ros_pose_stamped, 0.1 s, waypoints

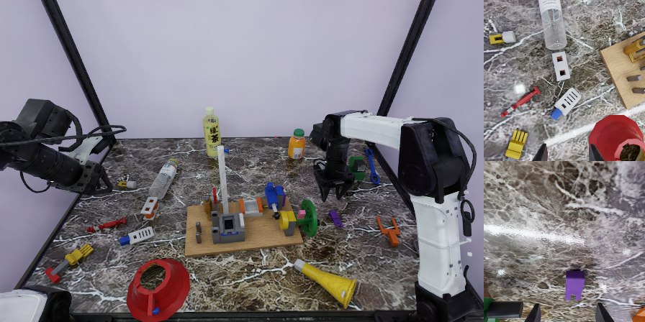R 340 -275 63, -21 -4 -98, 16 -99 1, 43. L 239 331 224, 42 -21 -88, -29 -95 9, 34. Camera -171 -6 653, 76 1 -65, 0 -100 -1
right_pose: {position: {x: 0.3403, y: -0.2748, z: 0.0626}, orientation: {x: 0.991, y: 0.079, z: -0.105, w: 0.012}}
right_gripper: {position: 0.0432}
left_pose: {position: {x: 0.2392, y: 0.3306, z: 0.2240}, orientation: {x: 0.961, y: -0.132, z: 0.229, w: 0.080}}
left_gripper: {position: 0.0340}

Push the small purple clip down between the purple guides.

right_pose: {position: {x: 0.3304, y: -0.2828, z: 0.0547}, orientation: {x: 0.988, y: 0.081, z: -0.129, w: 0.013}}
right_gripper: {position: 0.0437}
left_pose: {position: {x: 0.2393, y: 0.3307, z: 0.2233}, orientation: {x: 0.960, y: -0.132, z: 0.234, w: 0.085}}
